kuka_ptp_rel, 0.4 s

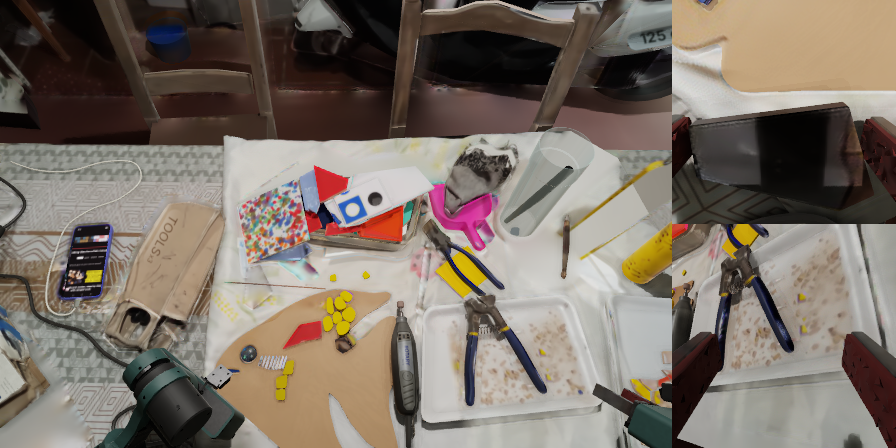R joints 90 -81 67 130 13 -80 -139, 347 -302 130, 61 39 -69, -1 -87 -50, 55. L joints -96 -83 128 -120 -13 119 -8, 346 319 30, 0 -4 -100, -59 -80 3, 73. Camera 231 101 848, 50 2 -87, 0 -100 -2

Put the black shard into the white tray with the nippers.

R: PTP_REL {A1 6.80, A2 -6.48, A3 1.51, A4 -7.76, A5 12.00, A6 -0.32, A7 5.01}
L: PTP_REL {A1 -3.44, A2 -2.11, A3 -13.91, A4 -6.28, A5 -18.65, A6 0.87, A7 6.56}
L: GRIP(31.3)
